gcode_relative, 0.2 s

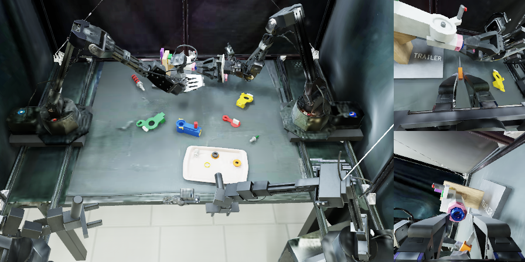R 250 -60 95, 23 97 -3, 26 -9 -96, 30. L 180 -29 69, 71 -41 -57, -23 -90 37, 9. Camera -883 -16 1017, 65 -2 -76, -2 -100 0

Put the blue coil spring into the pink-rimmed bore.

T1 G91 G1 X0.0 Y0.0 Z0.0 A0.0 B0.0 C0.0 S14.3
T2 G91 G1 X0.0 Y0.0 Z0.0 A0.0 B0.0 C0.0 S0.0
